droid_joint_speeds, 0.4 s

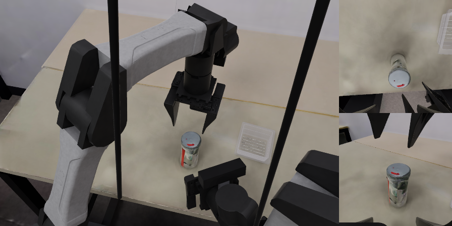R joints 60 102 9 74 26 8, 224 -3 68, 81 52 -28, 54 -84 0, 73. L joints -32 118 111 -82 0 -26, 294 47 185, 0 0 -100, -9 -100 0, 68. Camera -119 2 738, 62 14 -78, 22 -98 0

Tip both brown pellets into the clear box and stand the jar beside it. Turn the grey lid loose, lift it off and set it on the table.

[0.00, 0.01, 0.00, 0.01, 0.00, 0.00, 0.01, 0.00, 0.01, 0.01, 0.00, 0.00, 0.00, 0.07]
